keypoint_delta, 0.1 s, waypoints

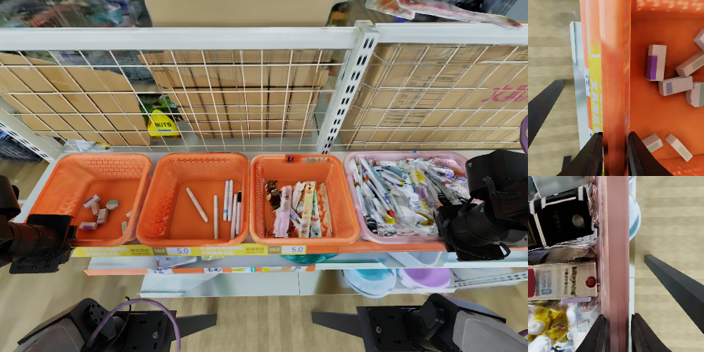R 405 463 128, 28 96 7, 1 7 -100, 15. L -423 470 120, -25 94 23, 0 -24 97, 15. Camera 562, 0 85 53, 100 0 0

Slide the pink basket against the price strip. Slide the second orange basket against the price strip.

R497497488494504469494500498 L499497496502506481502498510
